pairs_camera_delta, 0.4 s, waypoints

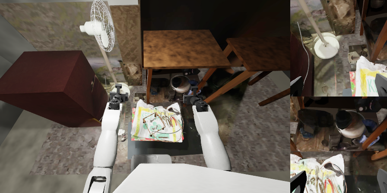R 367 -6 834, 9 -36 93, 99 -9 -13, 89. L -203 -26 836, -6 -39 92, 99 9 10, 89. Base. Camera 1413, -1 -51 -86

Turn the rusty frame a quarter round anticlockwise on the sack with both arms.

R: position x=+0 y=+0 z=+0 | L: position x=+0 y=+0 z=+0 | base forward=+19 left=+5 turn_left=+0.0
